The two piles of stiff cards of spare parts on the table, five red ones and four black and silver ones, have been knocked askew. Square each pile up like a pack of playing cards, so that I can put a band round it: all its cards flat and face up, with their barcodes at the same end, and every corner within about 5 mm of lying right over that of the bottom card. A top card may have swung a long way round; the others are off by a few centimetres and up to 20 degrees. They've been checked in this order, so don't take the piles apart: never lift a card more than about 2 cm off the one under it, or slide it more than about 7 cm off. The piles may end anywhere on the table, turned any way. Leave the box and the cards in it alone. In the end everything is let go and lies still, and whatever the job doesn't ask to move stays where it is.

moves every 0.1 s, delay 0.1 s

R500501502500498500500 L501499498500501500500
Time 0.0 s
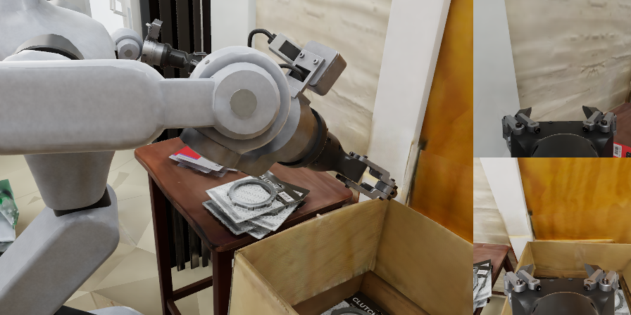C530 R547590385563562547558502419090e413541336 L500618571596527498497502400090e345629546

R499502504499497501500 L502499495500502501500
R499505509498494502500e511482505 L504497488501504502494e495481524
R498507513498490503500e516477506 L505495483501506503494e494474533
R496511516496487504494 L506497475502509505489
R497512519495485504494 L507495473502509506492
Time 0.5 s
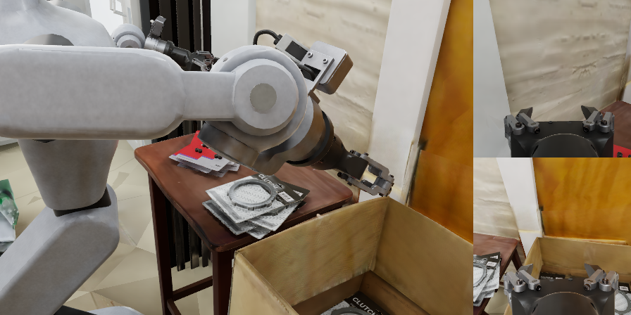C530 R546593390554566552568502427089e419536338 L502617566595530491490502401084e345623555

R497512524495483504492 L508494468502510507488e511474542
R498513523495482504495e536491502 L508495465502511507491e513466547
R498513524495482504494e536489505 L506500465503511508488
R497516522493483504500 L506501465503510508491
R497515524494483503494 L505501464502510508488e523453546
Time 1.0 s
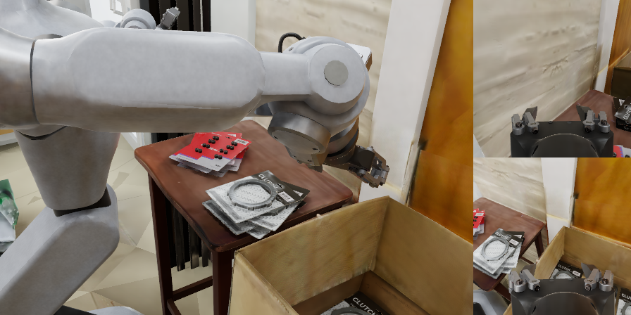C530 R544599401531575559587502451079e435534338 L505615550587543476473502404068e352610575

R497515525494482502500 L504504463503510510491e527443546
R498516525494482501494e537491511 L502508465504509511488
R497517525494482501500e537484517 L501508465504509510492
R496520523493482502494 L500510465504508510488
R497521523493482502500 L499512465504508511491
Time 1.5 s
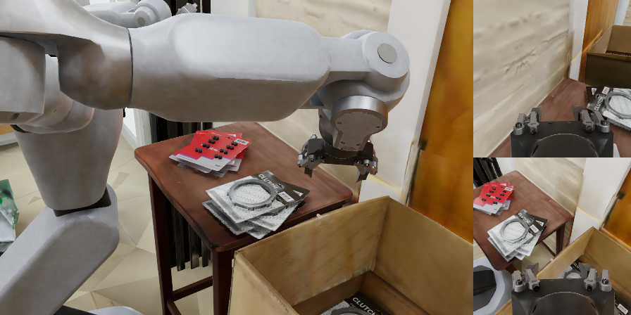C530 R542608414510582556598500482071e453531342 L507618531573558465458500409052e369585595

R497521524492482500494 L498513465505508511488
R497522524492482500500 L499515468506508511491
R496523524493482500494 L497517468506507511488
R497525524493482499500 L496518470506506511491
R497525525493482498494e531485535 L494519470507506512488
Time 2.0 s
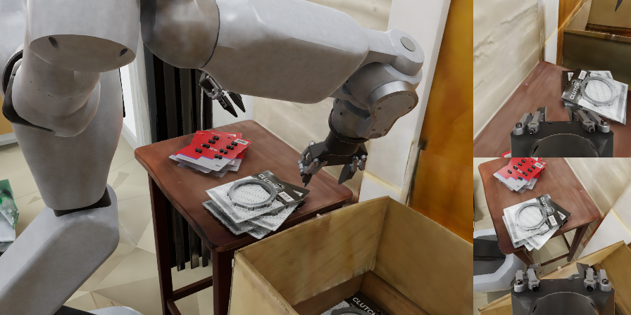C530 R540619426493589545599500515063e471524356 L505626514555575462446497416035e396555602

R496525525493482498500e531486538 L495519472507506511491
R496527524493482498494 L494520473508505511488e561442470
R496527524494483498500 L492521474508504511491e560442461
R498516514496490499500 L496513488506503506495
R498516514496489498500 L496514489506503506491
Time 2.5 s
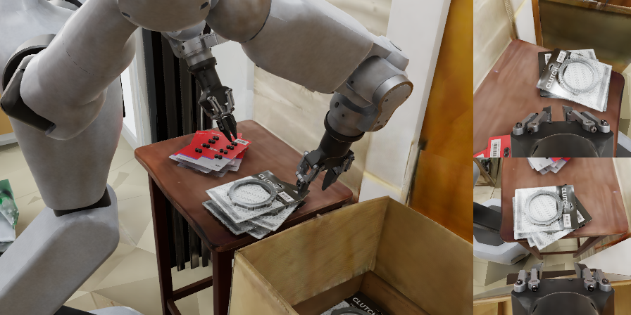C530 R539631438485594531590500544055e485519373 L501635500536588468440495420019e426529590

R499522519496486496500 L493518484508503508492e542467459
R496517517497489498500 L494513486506503506495e532468462
R496515513497491499493 L496511492506502505494
R498516513497490498493 L495513492506501505495
R497516515497490498495 L494513489506502505500
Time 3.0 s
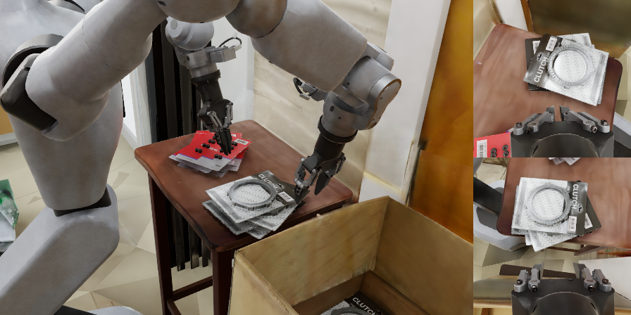C530 R538639445484596522579499561051e492519382 L498643494524594477438497422008e441517575

R498510510498494499500 L496509492503502504500e515482469
R499508508499495499500 L498507494503502503500e510480469
R500508507499495498500 L499506500504500502500
R499507507499495498500 L498505498503500502500
R498506506499496499500 L498504497502501501500e506491481
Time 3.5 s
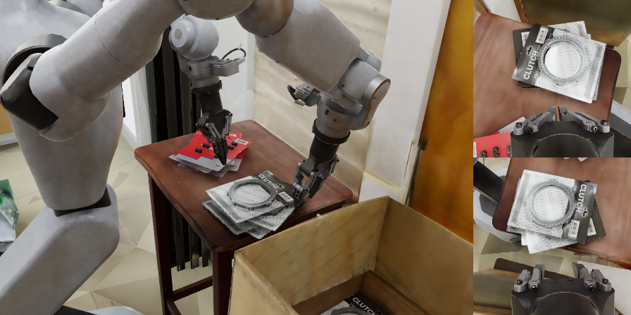C530 R538644449485597517572499569048e496520389 L496647491518597483436498423005e449511562

R498506505499496500500 L498505496502501501500e506490479
R499505504 L498503499
R500504504500498499500 L499503499502500501494
R501504505500497498500e502498509 L498503498502500502494
R499503504e501498509 L499503498
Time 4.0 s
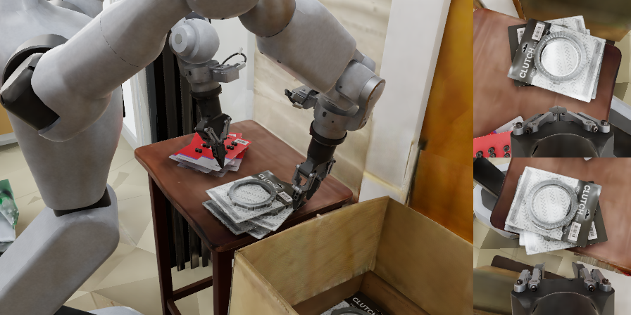C530 R538647452485598516568499573048e497521392 L494649489515598486435499424001e452509555

R499502501
hold
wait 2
R500503500 L500503499
R500506500 L501505500
R499506499 L501505500
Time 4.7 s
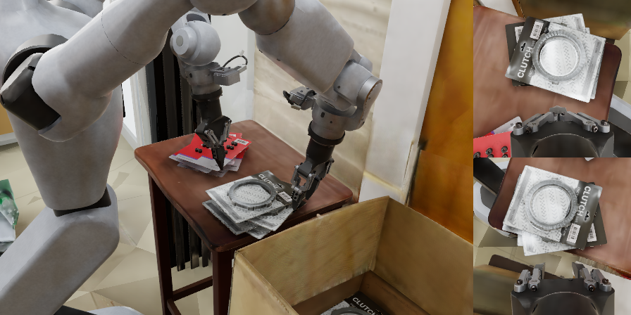C530 R537648453485598515567498574048e498520394 L494650489514598486435499424000e453509554

R499506499 L502506501
R499507499 L502507501
R499507499 L502507502
R499507499 L501506501
R499508499 L501507501
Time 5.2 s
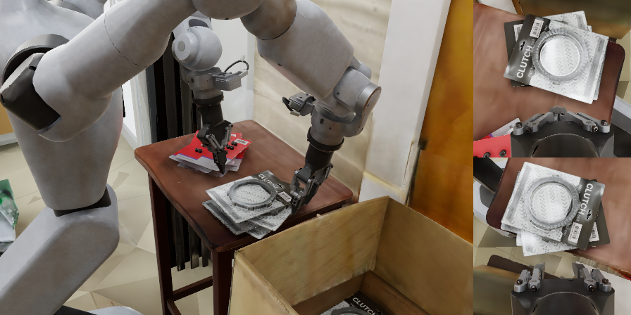C530 R537651453485598516567498574048e499521394 L495653489514598486435499424000e456511553

R499507498 L501506501
R499507499 L501507501
R500507499 L501507501501501500500
R500507499 L500507501e506509505
R500507499 L501506501e505510507
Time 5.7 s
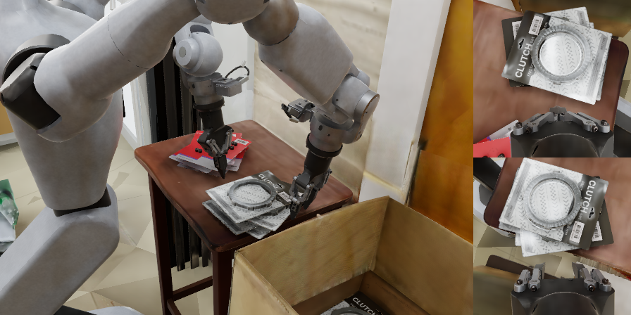C530 R537654452485598515567498574048e500523395 L495656489514598487435499424000e458513553

R501507499 L500506499
R501507499 L500505499
R501507499 L500506500
R501507499 L500507501
R501506499 L500507501
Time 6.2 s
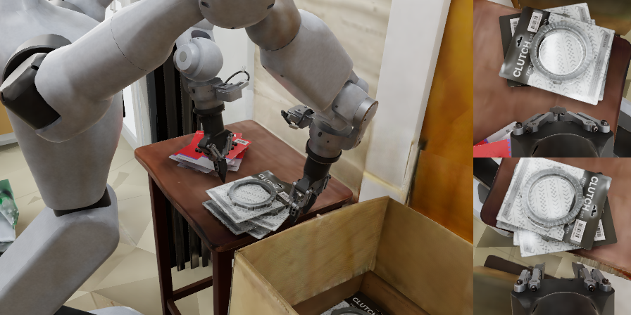C530 R537657452485598515567498574048e501524395 L495659489514598487435499424000e461516554

R501506500 L500507501e505510506
R501507500 L500507501e505511508
R500507499 L500506499
R500505499 L500504499
R501504499 L501503499
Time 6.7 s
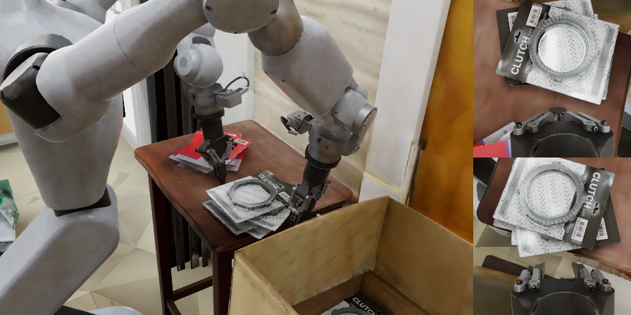C530 R537660452485598515567498574048e502526396 L495663489514598487435499424000e463520556

R501503499 L500503500
L501503500
L501502501e501506506
L500502501e501506506
L500502499
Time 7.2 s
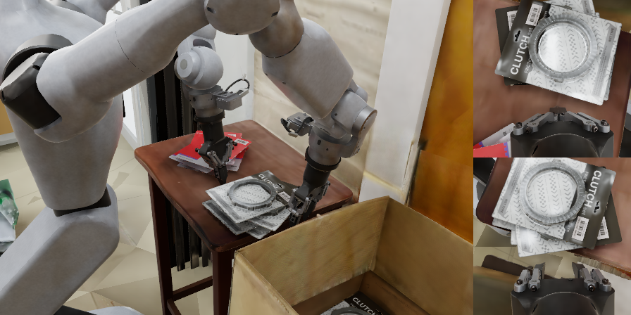C530 R537661452485598515567499574048e503526396 L496664490514598487435500424000e464522556

L500502499
L500500500
hold
L500499500
hold
R500499501 L500497500
R499498501 L500495500
R496498503 L502496499499500499514
R494499506 L502498497499500500506
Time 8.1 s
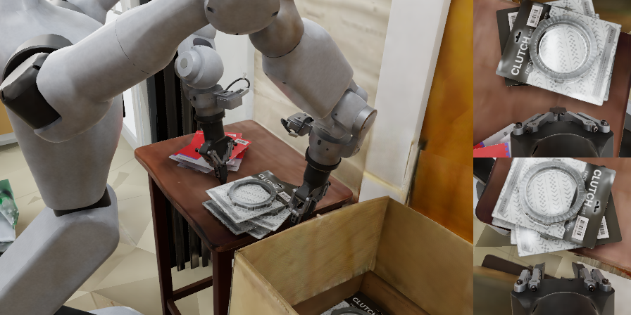C530 R537661452485598515567499574048e503526397 L496663489514598487435500424001e464522557

R490499509 L503498496500500500511
R489499510 L505498496500500500507
R488499511 L505498496500500500521
R488499511 L505498495500500500517
R487499511500500501505 L505499495500500500526
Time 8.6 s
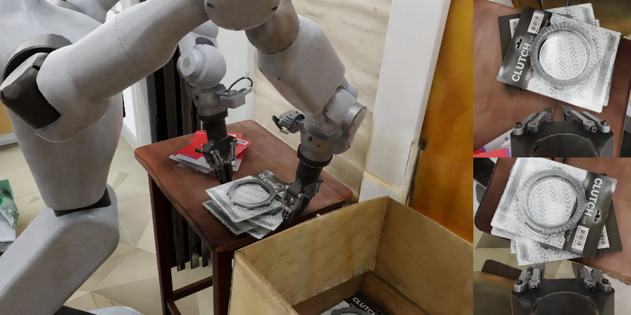C530 R533661455486598515567499574048e503525398 L498662488515598487435500424020e464522556

R488499510500500501505 L505500495500500500518
R492499507 L503500497500500500511
R492499507501499501512 L502500497500500500518
R491500507501499501511 L502501498500500500516
R492500506501499501508 L502500498499500500511e501505504
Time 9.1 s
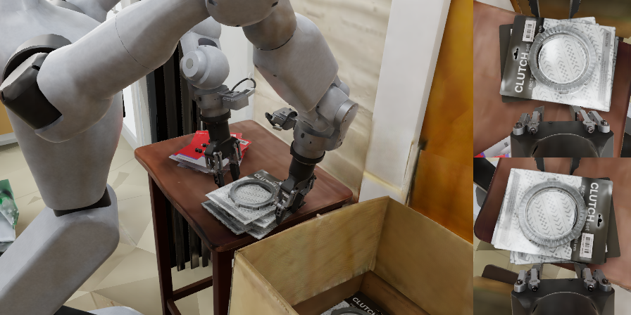C530 R530661458486598514568499574059e502525399 L499662486514598487435500424049e465522555

R492500505501500501513 L503500497499500500518e501505504
R492501506501500501511 L505500496499500499516
R491501507501499501518 L506500495499500498524
R492502506501499502512 L506500495499500498516
R492502505501499502513 L505500495499500499515
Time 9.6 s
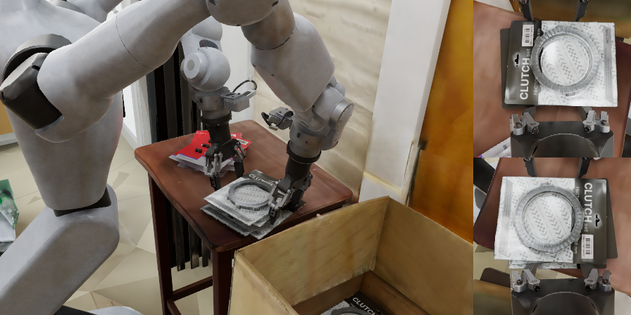C530 R529662460486598515568499574080e503525400 L500663486514598487435499424077e466523555

R494501504501500501507 L504500497499500499508
R495500503 L504499497499500499505
R496500503 L504499498
R495499503 L504499498
R495499503 L504498498
R496499503 L504498498
R496499503 L504498498
R496500503 L504498498
R496500503 L504499498
R497499502 L502499500
R498499501 L501498501500499500500
R500500499 L503498499
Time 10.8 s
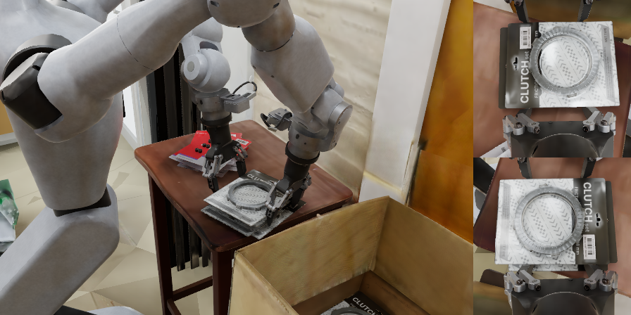C530 R528663460485598515568499574089e503525400 L500664485514598486435499424088e467524555

R502500496 L506498497501500500500
R504500494 L508499496
R506500494 L508498495
R505500495 L506499496499501499500e502504503
R505500495499501500500 L505499496e501504503
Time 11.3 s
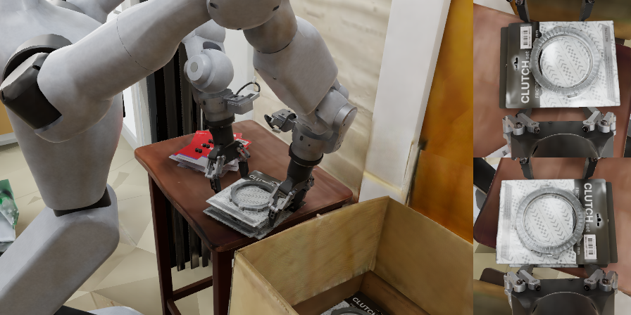C530 R530662459484597516567499574089e503526399 L501664484514598487434500425089e468524553

R504500495 L504499497
R504500496 L503499498
R502500497 L501499499
R501500498
hold
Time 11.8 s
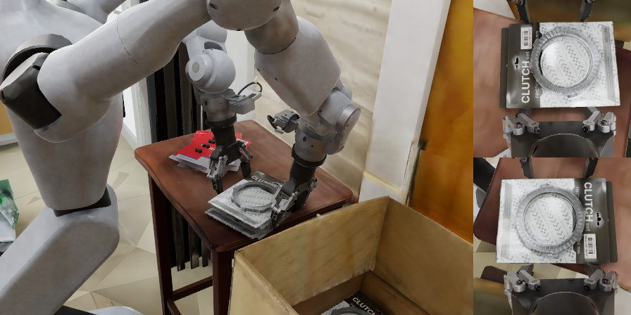C530 R531662457484598515568499574089e503526399 L503663484514598487434499425089e468525554

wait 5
R502499498 L499499501
R504499497 L497498502
R507490496 L494490505
R508481494 L491483508
R507473496500501499500 L493476507
R504470498500502499500 L496472504501502501500
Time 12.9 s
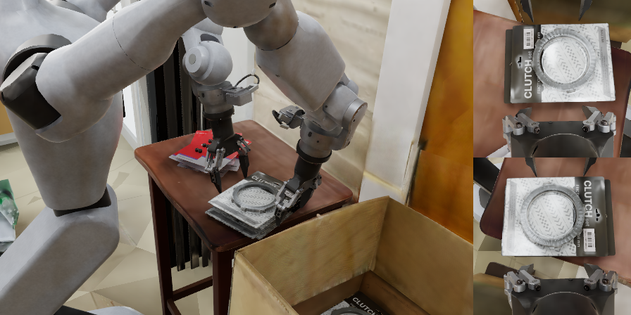C530 R533658455484598515568500573089e501524396 L501658485515598486434500425089e464521556

R499478497501506499500 L500479505501506501500
R496487495501509499500 L503488507500509500500e487484497
R491495492500513500500 L505497511500512501500e491487494
R490498491500515500500 L507500515502515501500
R487500489500517501500 L509502516503516501500
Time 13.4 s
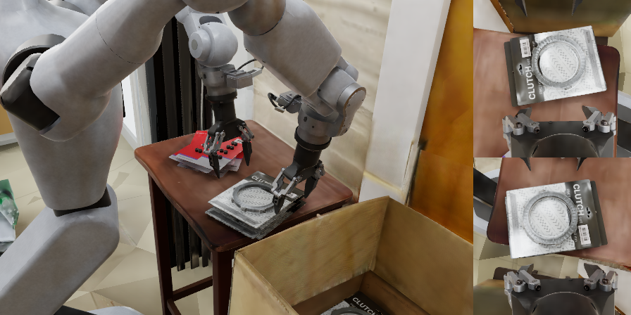C530 R532650452488598517579499561089e495518390 L502650487512598484422499438089e457514556

R486500489500518501500 L510502514502517501500e499494494
R485500490500518500500 L511502513501517501500e500489485
R483500490500518500500e484492485 L514501516502517501500
R481500491500518500500e484492485 L515501515502517501500
R482500491500518500500 L516501512502517500500e506498489
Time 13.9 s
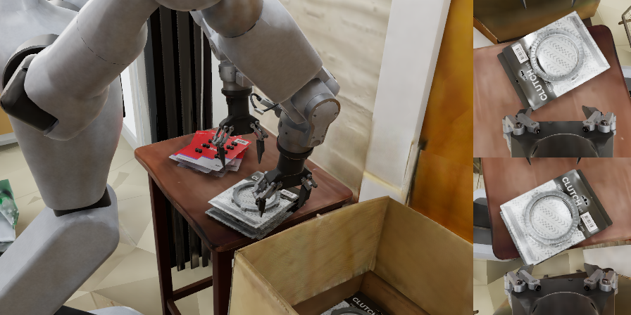C530 R525650446494598520595499531089e488516381 L507650493505598483405499468089e457513554

R481500493500518500500 L515502510502517500500e508500488
R480499495500518500500 L516502511503517500500
R479499496501518501500 L518502509502517501500
R479500497501518501500e485489497 L518502507502518501500e512514503
R479500498500518500500e486483507 L520502506502517500500e513518507
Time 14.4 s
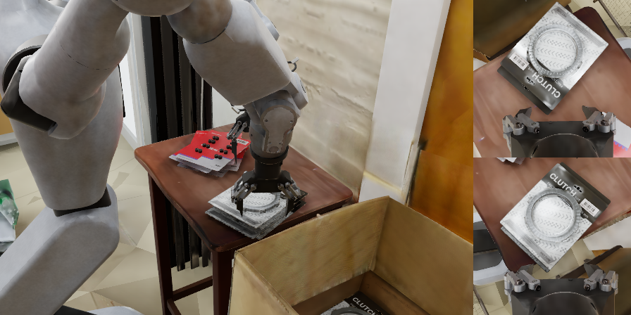C530 R516650443502598522600499496089e481515373 L515651497499599486400499502089e462514549

R479500497499517500500 L519501500500517500500
R478501498499518500500 L520501499501518500500
R479500501500518500500e489483514 L520501500502518499500e514517499
R477500503500517500500e490477524 L521501498501517499500e514521503
R480500500498517500500 L519501494500516500500
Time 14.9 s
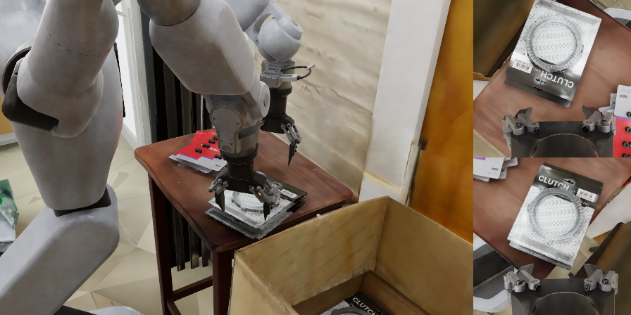C530 R506650443509598520593499462089e475508375 L525651497496599490407500536089e468522549

R486500501499510501500 L513501497501510500500
R489500504500507500500 L510501497501508500500e508516504
R491499504500510499500e496488518 L510502498501510500500e509519507
R488500504500509500500e496487520 L510502494499509500500
R493500501499506500500 L507501497500506500500
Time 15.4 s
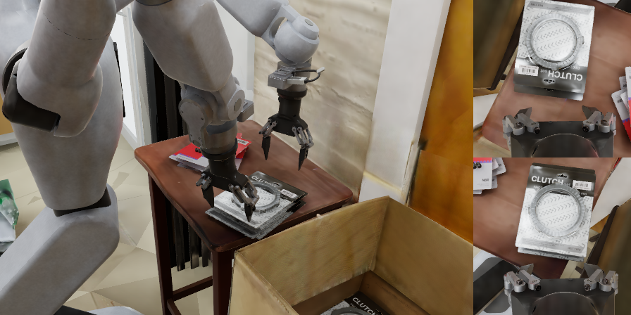C530 R499650444512598517582500443089e473503382 L531651495494599492416499555089e473529550

R494500502500505500500 L505501498500505500500
R495499503500505499500 L505502498500505500500e506516506
R493500503500506499500 L506502498501505500500e507519507
R494500503500504500500 L504502496500504501500
R495500502500503500500 L504501496500504500500
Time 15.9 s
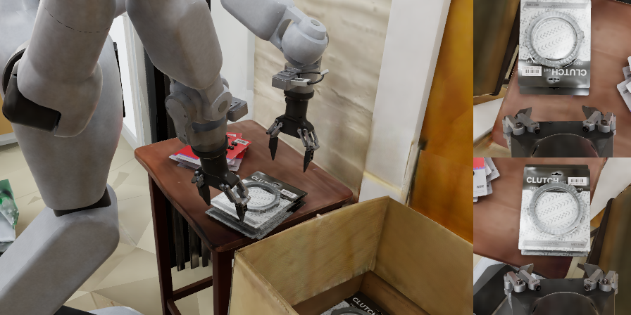C530 R496650446515598516575499434089e472501386 L534651494493600493423499563089e475534550

R497500502499503500500 L504502498500504500500
R496500501 L501502499e502510505
L500502501e501509506
L499501500
hold
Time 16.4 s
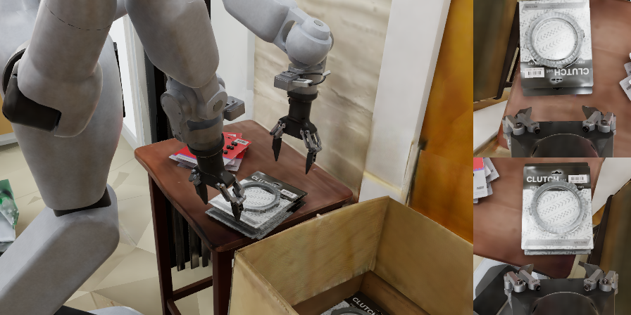C530 R494650446515598515573499432089e473501387 L536651492493600493426500567089e477537551

L499501501
L499502502
L499502501
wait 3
R500504500 L499505501
R500509500 L500509500
R498518499 L500518501
R498524499 L500524501e506522506
R497524498 L499525501e506525508
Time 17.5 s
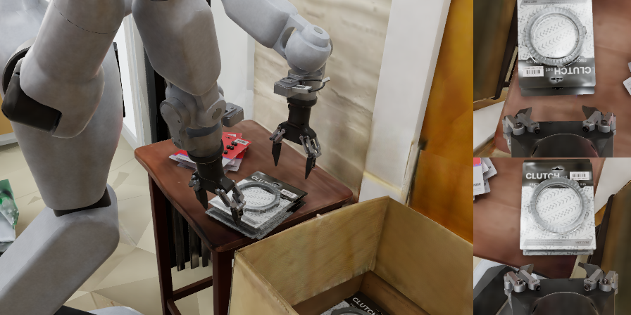C530 R494654446515598515574499432089e478503389 L536656493493600493426499567089e478540551

R499522498 L499521497
R501515499 L500513497
R501509500 L499508497
R504504503 L496504495499499501500e501512506
R506502505 L494501493498500502500e500514508
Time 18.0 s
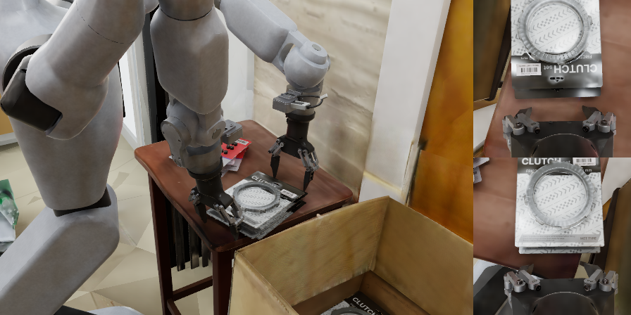C530 R493662446515598514573499432089e487509393 L535664493493600493425499566089e480547553

R508500506 L493499489496500503500
R508500507 L493499489497500502500
R507500507 L493500491497500502500
R506500506 L493499492497500502500e499510506
R504500504 L494499493e500510506
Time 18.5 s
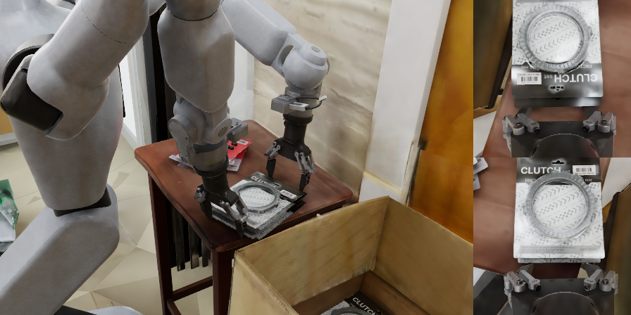C530 R496662449515598514573499432089e488509395 L532664489489599489425499566089e480551555

R504500504 L495500492498500501500
R505499505 L495500492498501502500
R507499506502501499500 L495499493
R508498507 L495499493498500501500
R508497507 L495499493e500507503
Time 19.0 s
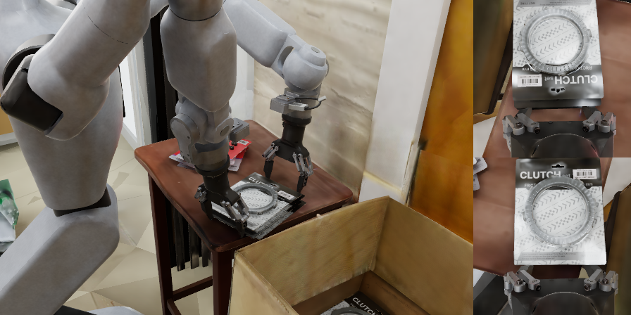C530 R497663450514598514573499432089e489510396 L530664487487598487425499566089e480554556

R508497507502500498500 L496499494498501501500
R507498505 L497499495
R506498504 L499499497
R505498503 L499499497
R505498503 L499499497
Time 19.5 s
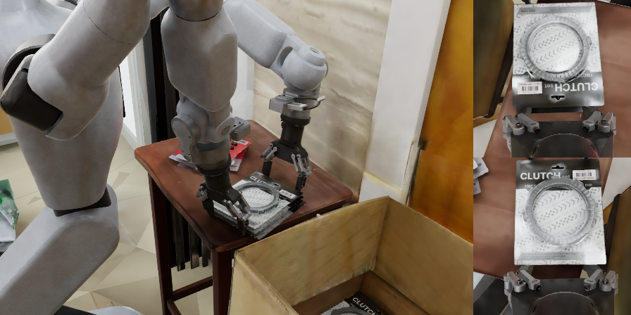C530 R497663451515598515573499432089e489510396 L529664486486598486425499566089e479556557

R505498503 L499499497
R505499503 L499499497
R505499503 L499499497
R505498503 L499500497
R503498501 L499500498
R502499500500500500500 L500500498
R504499501 L502499500
R507499503 L504500502
R509499504 L506500504501499500500
R508499505 L506500505
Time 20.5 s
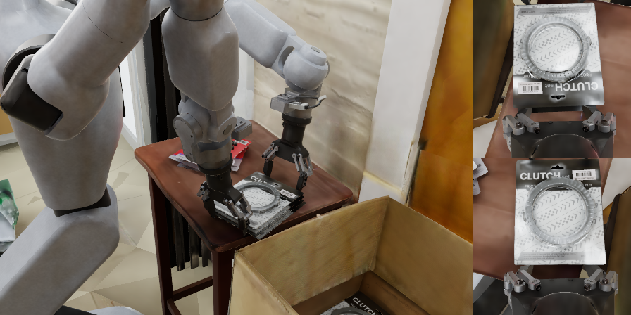C530 R498662451514598515573500432089e489510396 L530664486486598485425499566089e479556557

R506499504 L504500504
R505499504 L504500505
R505499503 L504501506
R504500503 L503501505
R503500502 L502501503
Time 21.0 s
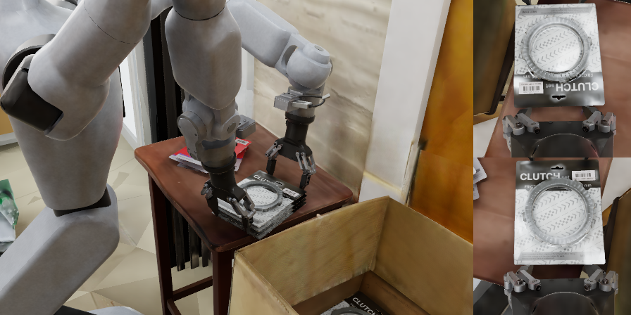C530 R500662452514598515573499432089e489510397 L532663488486598485425499566089e480556557

R502500501 L501501503
R502499501 L501501503
R502500501 L501501503
L501501503
L500501502
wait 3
R499499498 L502499502
R497498496 L503498504
R494490494 L506489506501500499500
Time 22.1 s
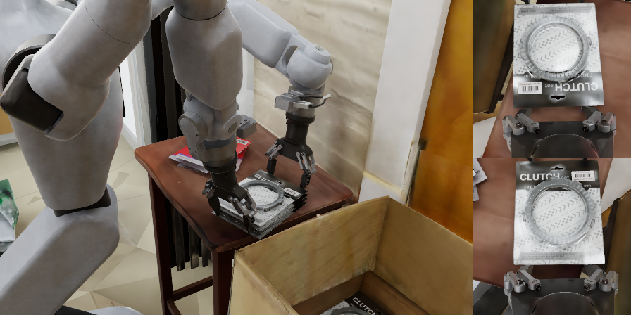C530 R501662452515598515573499432089e488509396 L532664488486598486425499566089e480555557

R491483491 L508481508502500498500
R491476493499499501500 L506472507502499496500
R494472496499498501500 L502469505502497496500
R498479501500494500500 L494476509502494498500
R499488504500491500500 L490485513500492499500
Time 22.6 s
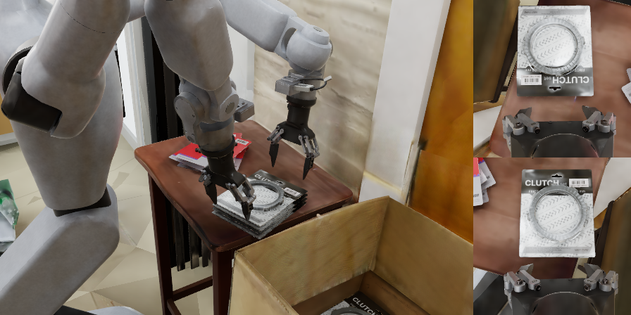C530 R499652450515598515575499434089e479503391 L534653493490599489423499563089e476549560

R500496506500488501495 L483494522500488500495
R503498510500485500495 L479497526500485500495
R503500511500484501493e505500510 L475499527500484500493e473487528
R503500511499483501500e505498514 L475498526500483500495e472488527
R503501505499489500500 L483499518501490500500
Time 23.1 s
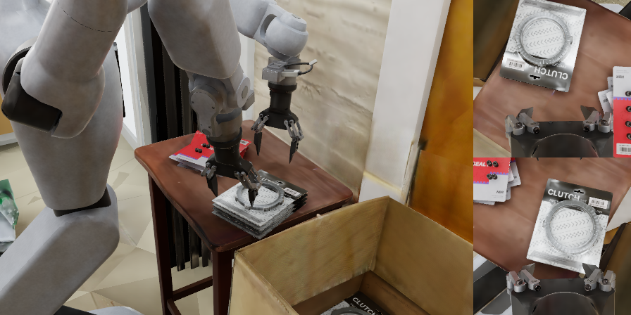C530 R501649456511598519590499456083e478502392 L525651504494599487409500541083e466545572

R502501508500489501500 L482499517500490500495
R502501511499485501500 L477499521500485500500
R504500508499490500500e503497517 L482499517500489500500
R503501510499489501493e503497519 L481499514500489500495
R504501512499485501493 L477498518500485500500
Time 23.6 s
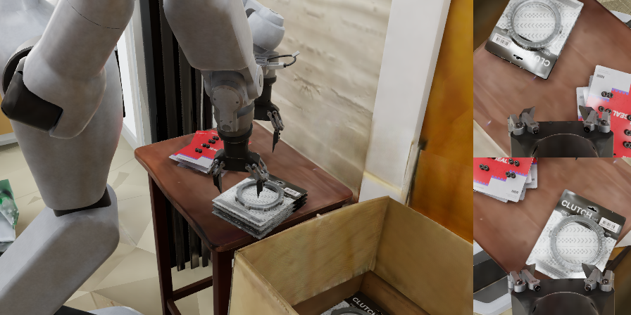C530 R504649461506598521597499477081e481502397 L516651514497599487402499520077e454543582

R504501509500490500495 L482499515500490500500
R503501511500490500495 L481499512500490500500e479491510
R503501516499484501500 L476498517501484500500e471489513
R507500521499482500494 L471499523501481500493
R508500522500482500500 L470499520500482500493
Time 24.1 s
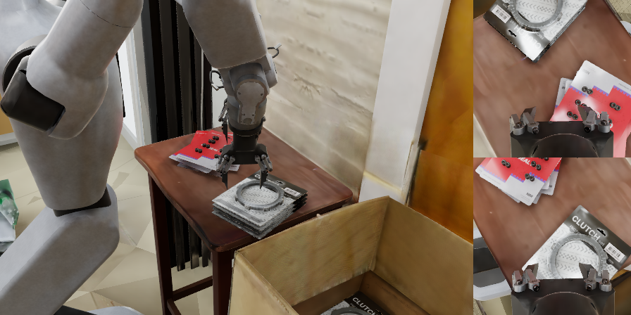C530 R507648468501598521600499503071e485504404 L505650523500599488400499494073e441540589

R506501523500482501494e517513510 L469499517500482500491e467467499
R507501524499482500500e519516508 L470498517501482500495e471451488
R506500527500482500494 L470498521503482500493
R505500528500482501500 L470499519502482500495
R505501528500482501494 L470500516501482501493
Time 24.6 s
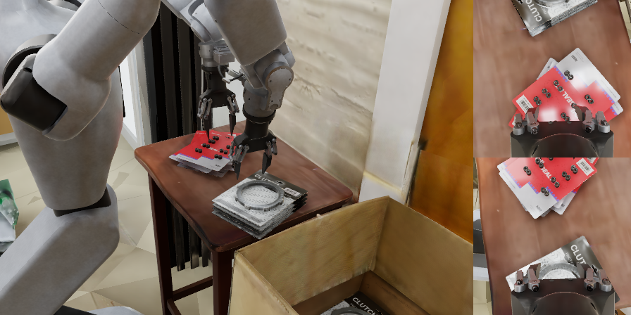C530 R511648481493598520593499537063e492510412 L490650531504599488408499460063e425527589

R505501529500483500495e518519513 L470500515501482501495e475471486
R504501530499483500493e520522511 L472499513502482500494e476473485
R502500533500482501500 L472499512502482500500
R502500534500482500494 L472499510501482501494
R502500532500483500500e514521519 L474500508500482501495e478485490
